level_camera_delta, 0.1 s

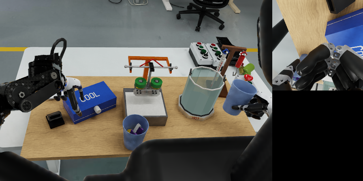R 407 590 579, -86 21 46, 50 19 85, 66, tips -47 113 182, -47 196 194, -54 128 145, -73 134 134, -93 140 125. L -116 615 535, 52 85 -12, -8 19 98, 74, tips 33 92 189, 34 196 197, 41 122 149, 63 127 142, 84 130 134. Camera 742, 7 70 71, 99 -10 0

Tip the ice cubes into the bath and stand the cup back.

R454453485489494512456t500500500 L500500500500500500505t500500500i500499500m500500500
